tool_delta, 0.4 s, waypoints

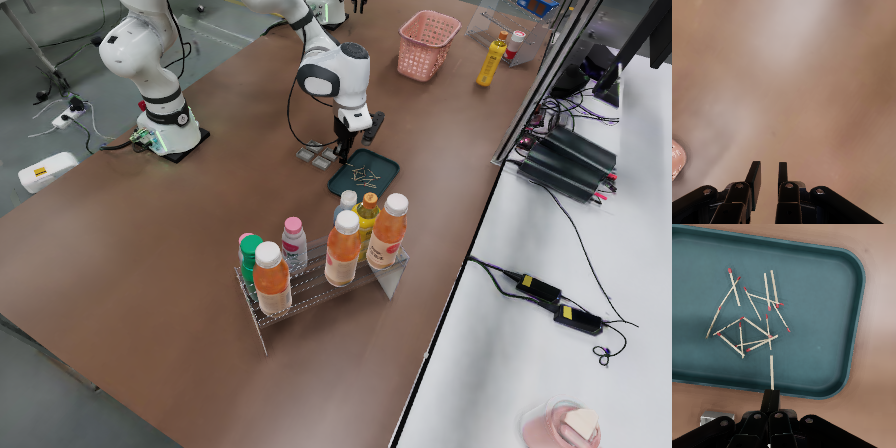R 74 807 842, 0 100 0, -39 0 -92, 1. L 117 592 1380, 0 100 -8, -99 -1 -13, 18. Camera 884, 5 81 59, 100 -6 0

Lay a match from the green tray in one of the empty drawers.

R441443503502488511499 L500500500500500500499
